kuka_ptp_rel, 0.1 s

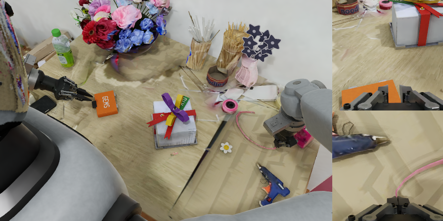R joints 31 48 -100 79 -10 16 -51, 551 -332 51, 14 -8 -99, 55 84 1, 1. L joints 129 -22 -62 -100 -44 -7 48, 352 333 105, 45 -70 -55, -85 -53 -1, 16. Camera -14 -225 848, 50 31 -81, 52 -85 0

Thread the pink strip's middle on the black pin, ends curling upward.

R: PTP_REL {A1 0.18, A2 -0.27, A3 -0.29, A4 0.88, A5 -1.22, A6 -0.60, A7 0.44}
R: GRIP(0.0)
L: PTP_REL {A1 -0.05, A2 -0.85, A3 0.69, A4 0.60, A5 -0.05, A6 -1.29, A7 -0.55}
L: GRIP(15.3)
